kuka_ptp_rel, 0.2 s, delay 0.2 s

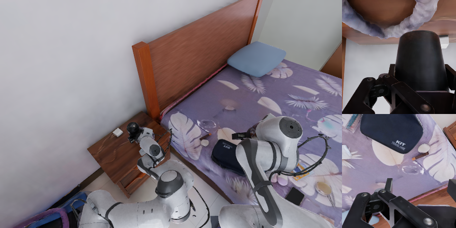R joints -4 -63 -7 -161 -2 126 -8, 346 -361 401, 47 1 -88, 3 100 2, 89. L joints -86 78 57 -122 -105 186 5, 613 273 98, 72 52 -47, -59 81 -1, 76. Camera -106 -4 1115, 66 0 -75, -2 -100 -2

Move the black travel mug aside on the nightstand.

L: PTP_REL {A1 1.08, A2 0.43, A3 0.02, A4 -1.12, A5 -1.34, A6 -0.16, A7 0.41}
L: GRIP(36.0)
